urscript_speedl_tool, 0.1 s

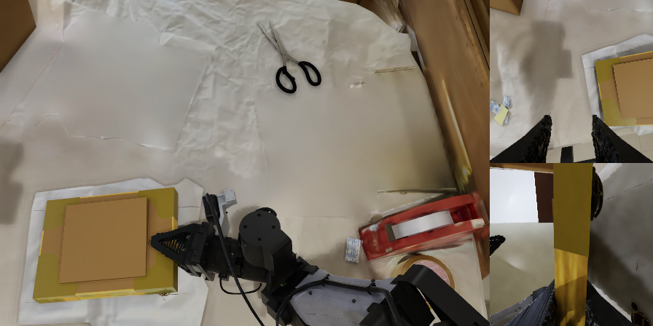R -17 761 227, -93 30 23, 30 95 -4, 17. L -285 629 231, 7 92 39, 99 -2 -12, 40. Camera 857, 14 89 44, 99 -16 0

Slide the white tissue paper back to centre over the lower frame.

speedl(in_tool([0.007, -0.010, -0.004, 0.01, 0.04, -0.02]), a=5) # right
rq_move(255) # right
speedl(in_tool([0.009, 0.001, -0.024, 0.03, 0.06, -0.05]), a=5) # left
rq_move(146) # left
